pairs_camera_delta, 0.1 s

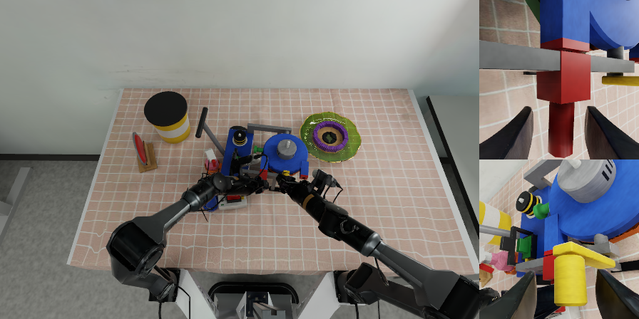R 145 67 814, -37 -36 86, 77 40 50, 45. L 71 93 882, 66 11 74, 75 -20 -63, 39. Camera 947, -2 -47 -88

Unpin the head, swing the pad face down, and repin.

R: position x=+10 y=+11 z=-22 rotation rx=-0.2 ry=+0.1 rz=-0.1 grip=+1 | L: position x=-19 y=-2 z=-23 rotation rx=-0.2 ry=+0.3 rz=+0.0 grip=+1
